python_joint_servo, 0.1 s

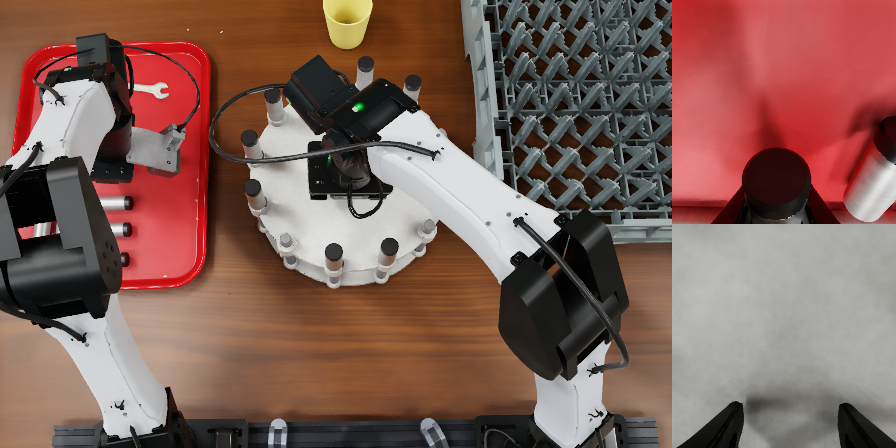R joints 39 118 101 -64 1 37, 332 20 118, 11 8 -99, 2 -100 -8, 47. L joints 10 123 87 -51 -18 97, 397 369 35, 0 30 -95, -100 -4 -1, 22. Camera 27 36 915, 30 -1 -95, -1 -100 0
right.servo_j([0.689, 2.058, 1.757, -1.124, 0.019, 0.654])
right.gripper.move(0.047)
left.servo_j([0.171, 2.145, 1.521, -0.890, -0.310, 1.696])
left.gripper.move(0.022)

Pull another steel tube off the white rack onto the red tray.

right.servo_j([0.683, 2.098, 1.714, -1.115, 0.019, 0.654])
right.gripper.move(0.048)
left.servo_j([0.169, 2.175, 1.511, -0.882, -0.316, 1.711])
left.gripper.move(0.009)
